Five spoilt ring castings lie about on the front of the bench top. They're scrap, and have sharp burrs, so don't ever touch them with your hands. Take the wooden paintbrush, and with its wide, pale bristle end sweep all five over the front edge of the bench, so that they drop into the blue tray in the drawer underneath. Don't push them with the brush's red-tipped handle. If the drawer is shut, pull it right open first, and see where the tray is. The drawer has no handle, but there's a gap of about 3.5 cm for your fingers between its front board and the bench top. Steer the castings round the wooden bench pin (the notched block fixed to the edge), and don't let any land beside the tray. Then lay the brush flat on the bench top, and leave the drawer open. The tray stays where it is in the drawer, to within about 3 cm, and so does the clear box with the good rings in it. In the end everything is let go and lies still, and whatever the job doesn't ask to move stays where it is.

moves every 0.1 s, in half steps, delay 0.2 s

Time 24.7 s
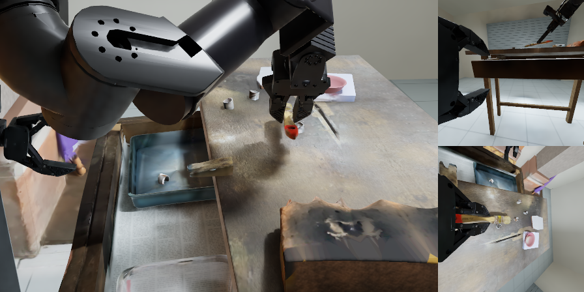C526 R535590471499576565600501501018e474540373 L427632523597523512478597497093e375534536

R572504495502498499490e531492538
R569504496502496501490e531492540
R532532496
R497556497
R482548497
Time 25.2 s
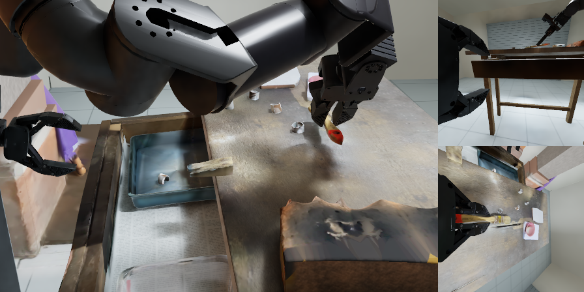C526 R550592471498575566600499504018e480538379 L427632523597523512478597497093e375534536

R474524497
R472506496
R452506495
R438504493
R431502494
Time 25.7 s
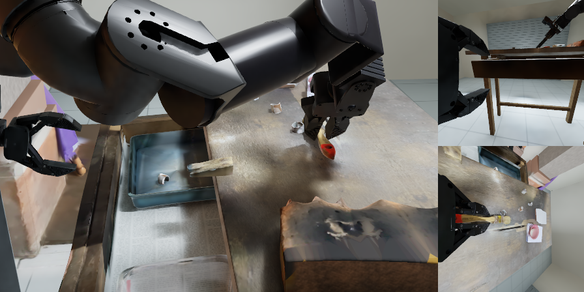C526 R543598470498575566600500503018e476541377 L427632523597523512478597497093e375534536

R431504494
R431504496
R431504496
R431502496e451516476
R431502494e451514476
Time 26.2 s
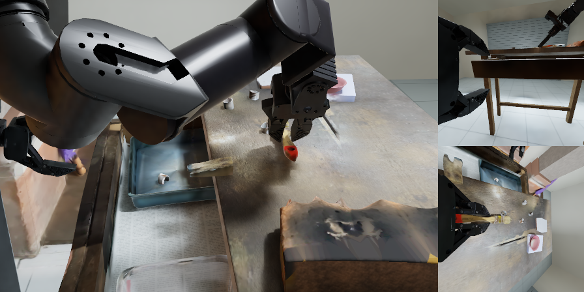C526 R527598469498575566600500504018e467543369 L427632523597523512478597497093e375534536

R429500495498500501490
R431496494492500500490
R432492498490500499490
R430494499492498500490
R432498498
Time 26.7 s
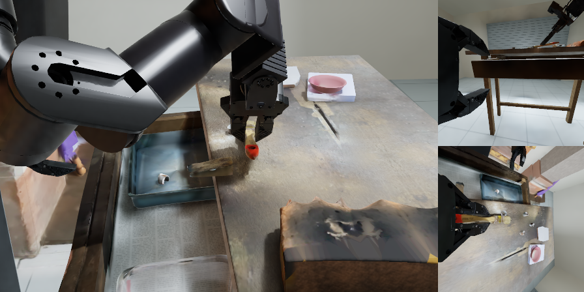C526 R511597467499578562600500502018e458545364 L427632523597523512478597497093e375534536

R441502496
R453504497
R480474499
R502444501
R512454501
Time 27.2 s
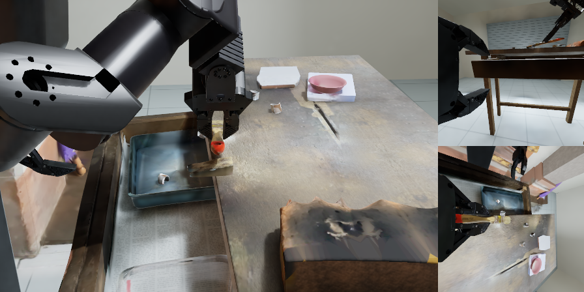C526 R498595466497580560600501503018e454545361 L427632523597523512478597497093e375534536

R508480502
hold
hold
hold
R513502527
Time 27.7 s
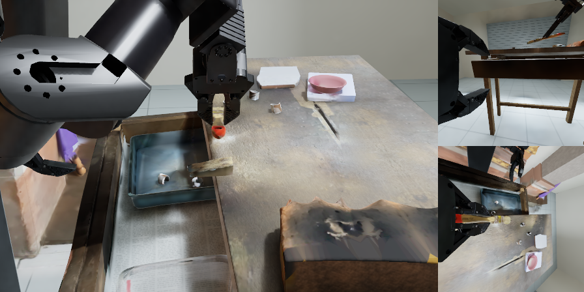C526 R500589467498579561600500503018e458544363 L427632523597523512478597497093e375534536

R527504553502502501490
R533504567504502499490
R534504565
R534504563504500499490
R536504566
R536506564502502501490
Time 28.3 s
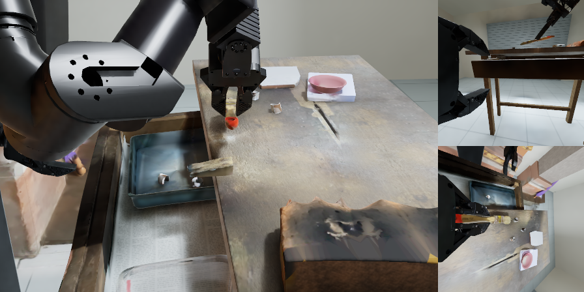C526 R508590482499577563600500502018e464548375 L427632523597523512478597497093e375534536

R536504566502502499490
R536504564502502499490
R532506565504502501490
R510532538
R487560511
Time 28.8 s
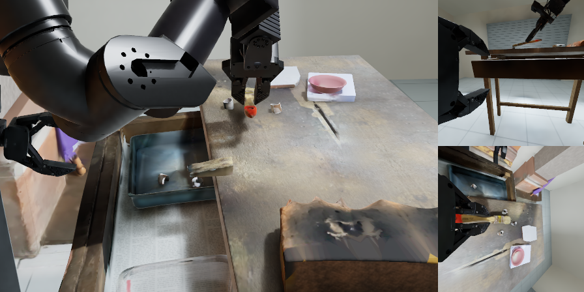C526 R517591498499575566600500501018e470550387 L427632523597523512478597497093e375534536

R480552497
R474524495
R471504498
R455504498
R445504497
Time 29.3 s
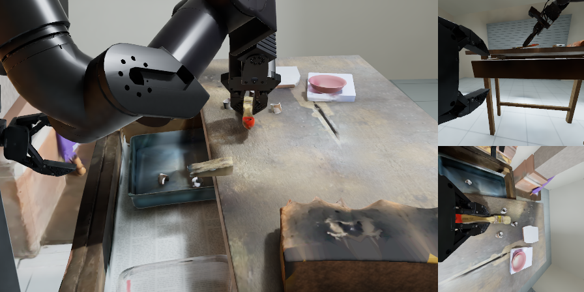C526 R513598499500575566600500500018e467552390 L427632523597523512478597497093e375534536

R440504498
R438504498
R440504498
R447504498
R461502498
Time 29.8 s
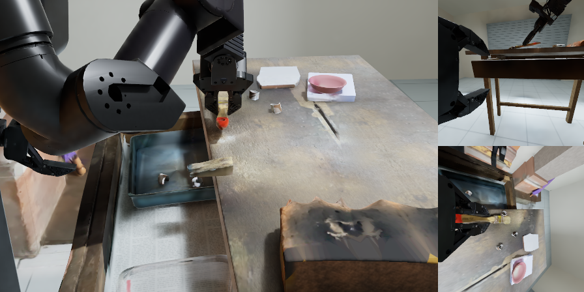C526 R500598499500575566600500500018e462554387 L427632523597523512478597497093e375534536

R486474498
R506444500
R512454503
R509480505
hold
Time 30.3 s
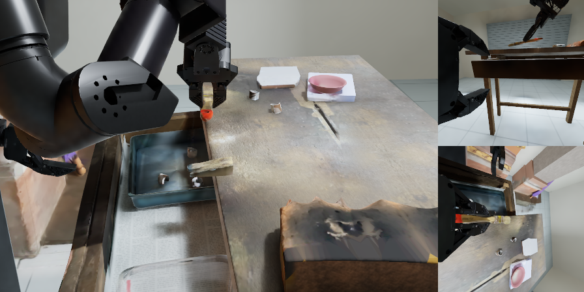C526 R496591498500575566600500500018e461555387 L427632523597523512478597497093e375534536

hold
R525502499
R551502495
R570498494
R570498494
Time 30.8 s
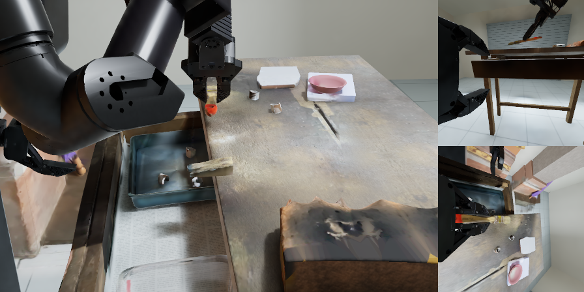C526 R500592498499575566600501501018e464553387 L427632523597523512478597497093e375534536

R568498494
R568500494
R568498494
R568498494
R570498494
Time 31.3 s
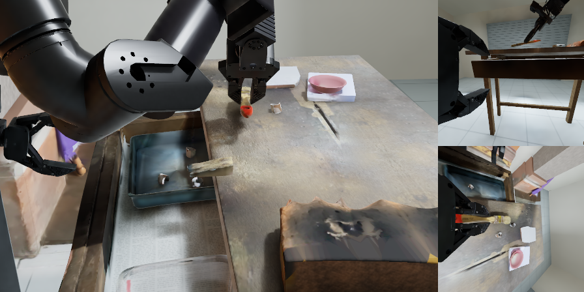C526 R516591497499575566600501501018e471549389 L427632523597523512478597497093e375534536

R569498496499502498490
R568498494
R566498495
R568500494500502500490
R568498494
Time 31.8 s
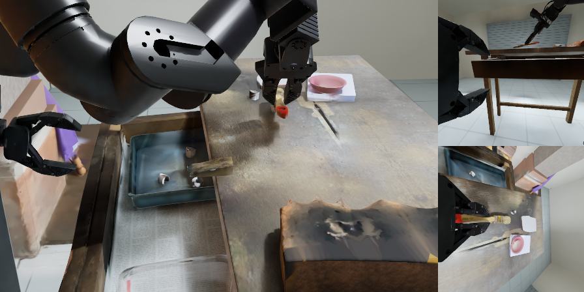C526 R532592496500576565600500500018e477545392 L427632523597523512478597497093e375534536

R532526496
R496554499
R482548499e491506489
R474524497e495502482
R475504493
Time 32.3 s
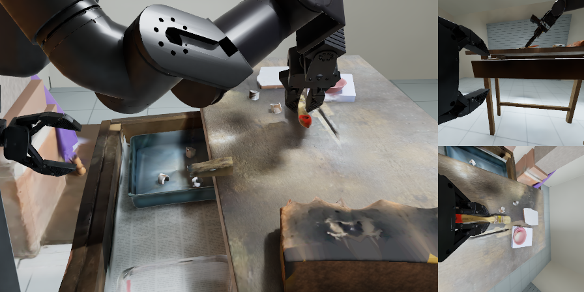C526 R538598496500575566600501499018e479544393 L427632523597523512478597497093e375534536

R453502497
R434504498
R428504499
R430504499
R430506499
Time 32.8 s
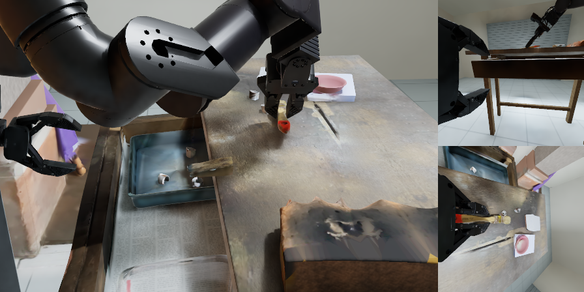C526 R527598495501576566600500499018e475547388 L427632523597523512478597497093e375534536

R430504499
R428504497
R428504497
R428504497
R428504499
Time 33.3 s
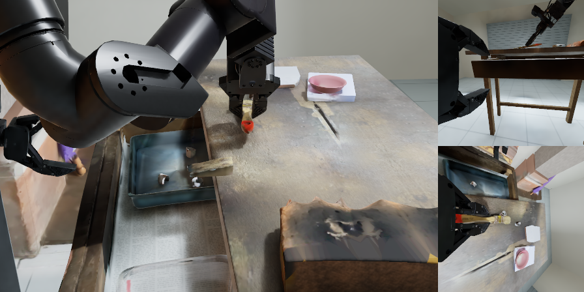C526 R511598494501576565600500499018e466551384 L427632523597523512478597497093e375534536

R434504500
R440504500
R452502499
R480474499
R502444499
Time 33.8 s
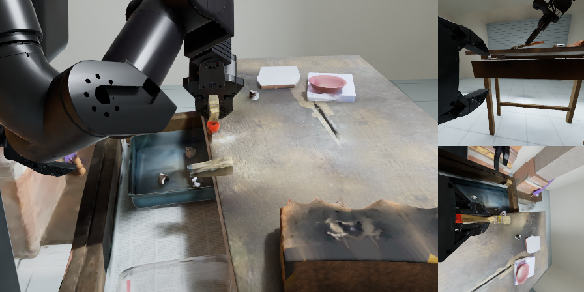C526 R496598494500576566600500499018e460553381 L427632523597523512478597497093e375534536

R514454504
R509480505
hold
hold
hold
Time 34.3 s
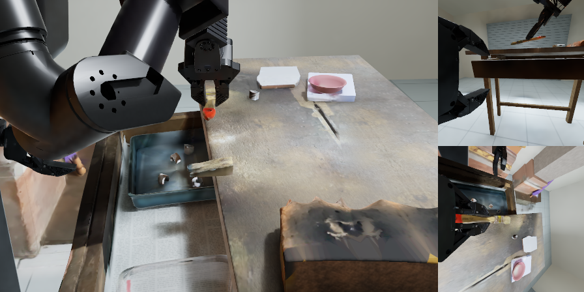C526 R496591494501576565600500499018e463552383 L427632523597523512478597497093e375534536

R523500515500498500490
R544498529498492499490
R559496535497490497490
R561496535497490497490
R559496535498490499490
R559498535498490499490
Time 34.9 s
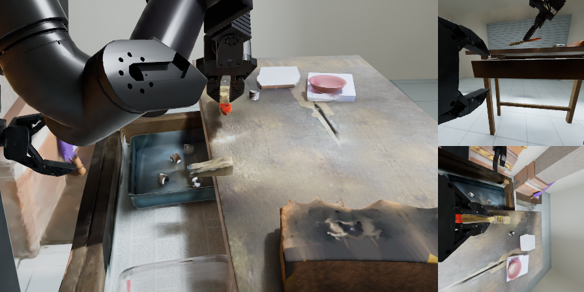C526 R506591500496576564600500506018e471549389 L427632523597523512478597497093e375534536

R561498535497492497490
R559498535497492497490
R556496536496490499490
R557498534496490499490
R559498535497490497490
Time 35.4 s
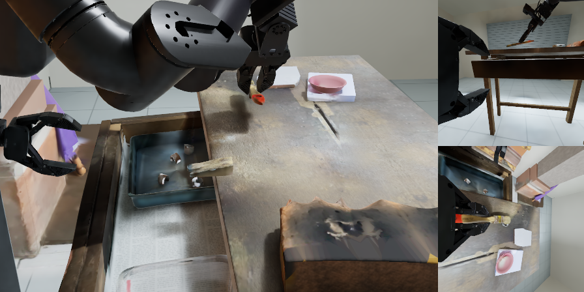C526 R520590509491578562599500515018e482541399 L427632523597523512478597497093e375534536

R559498535496490499490e543450549
R559498535496492499490e539446554
R562496531497492497490
R527528514
R521558483492500492490e514476502
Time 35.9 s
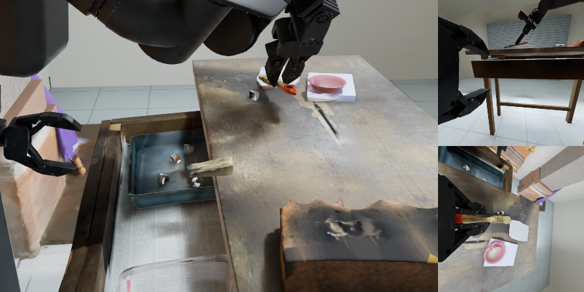C526 R530589520483577562597503524018e491531410 L427632523597523512478597497093e375534536

R496552484e501500496
R483522487
R479502486
R461502483504492501490
R452508479506484502490
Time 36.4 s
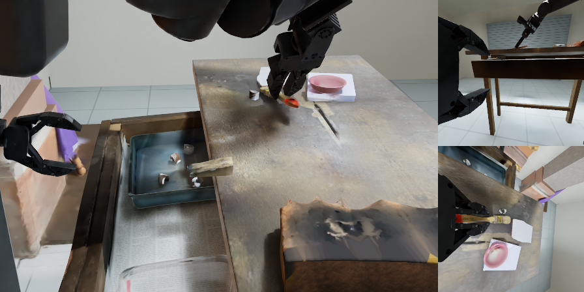C526 R531596517486579559597499524018e495526409 L427632523597523512478597497093e375534536

R451514476505484504490
R449512476505484504490
R445510474506488502490
R443508472502492501490
R437506472
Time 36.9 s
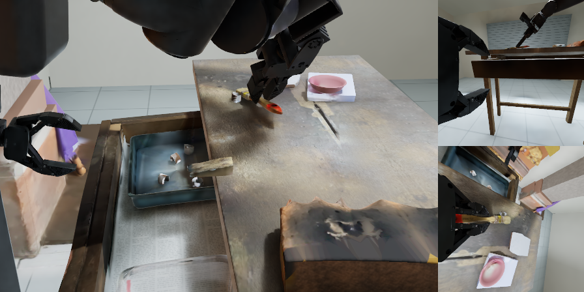C526 R518598512477576561593500536018e493528400 L427632523597523512478597497093e375534536

R435504472
R435504472
R444502476
R455502482
R481474493e492504483
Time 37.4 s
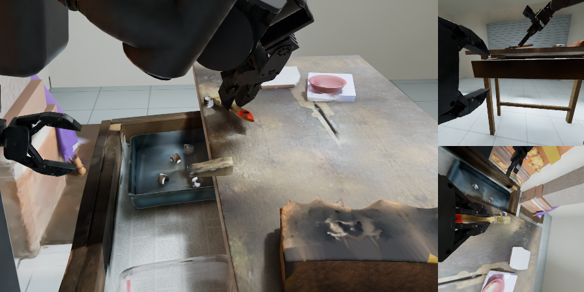C526 R504598506476576561593500537018e490530390 L427632523597523512478597497093e375534536

R502446501e504494495
R511454507
R505480505
hold
hold
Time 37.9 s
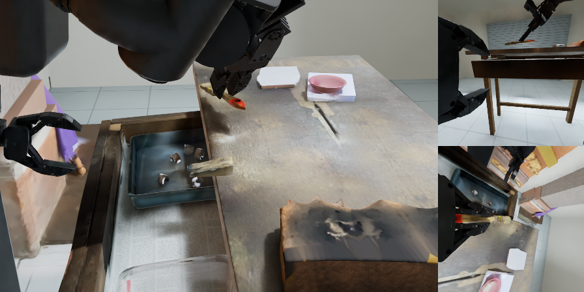C526 R502591505476576561593500537018e490530387 L427632523597523512478597497093e375534536

hold
hold
R526510495508504502490
R548516492512508503490
R552524483507510504490
R536524489505506504490
